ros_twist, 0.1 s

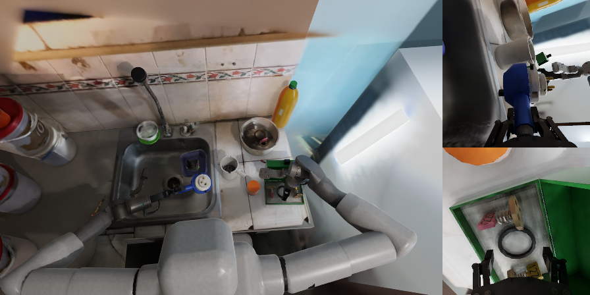R 317 -344 195, 0 0 -100, 94 -33 0, 71. L 337 120 274, 33 -91 -26, -15 -33 93, 24. Camera 42 -45 1238, 45 -2 -89, -8 -100 -2

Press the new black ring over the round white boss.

right_twist: {linear: {x: 0.003, y: 0.001, z: -0.055}, angular: {x: 0.00, y: 0.00, z: 0.00}}
right_gripper: {position: 0.072}
left_twist: {linear: {x: 0.000, y: 0.000, z: 0.000}, angular: {x: 0.00, y: 0.00, z: 0.00}}
left_gripper: {position: 0.000}
